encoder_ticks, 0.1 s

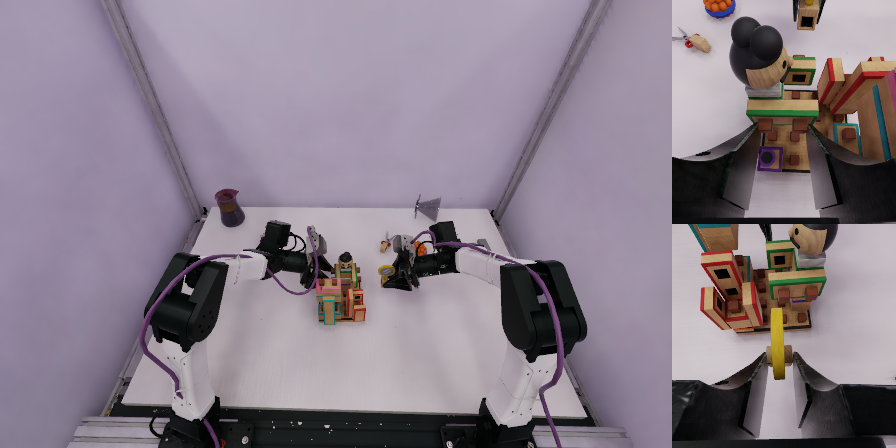R joints 8 106 67 -23 -65 -62, 363 -113 106, 5 93 -36, 100 -5 1, 24. L joints -18 111 66 3 61 39, 382 44 99, 7 -95 -30, -100 -7 0, 45. Camera -126 16 825, 70 2 -71, 2 -100 -1
2135,3257,2809,1790,1308,1347,24,1846,3306,2800,2085,2746,2487,45

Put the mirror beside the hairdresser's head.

2170,3285,2864,1769,1335,1351,0,1846,3322,2800,2070,2722,2487,0
